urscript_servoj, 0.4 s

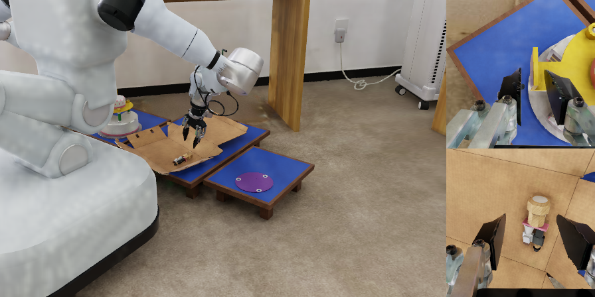R joints -14 48 -49 93 134 -31 51, 384 -90 174, 1 28 -96, -9 -96 -28, 50. L joints 62 -22 -12 -84 -41 19 34, 464 417 236, 50 -35 -79, -58 -81 0, 25. Camera -823 -1100 959, 73 51 -46, 58 -82 0
servoj([-0.2383, 0.8322, -0.8611, 1.6287, 2.3386, -0.5480, 0.8834]) # right
rq_move(127) # right
servoj([1.0905, -0.3911, -0.2113, -1.4652, -0.7074, 0.3292, 0.5921]) # left
rq_move(192) # left

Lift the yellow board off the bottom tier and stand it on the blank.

servoj([-0.1900, 0.7731, -0.9497, 1.6758, 2.0669, -0.6080, 0.5485]) # right
servoj([1.0645, -0.4060, -0.1952, -1.4494, -0.6955, 0.3322, 0.6026]) # left
rq_move(255) # left
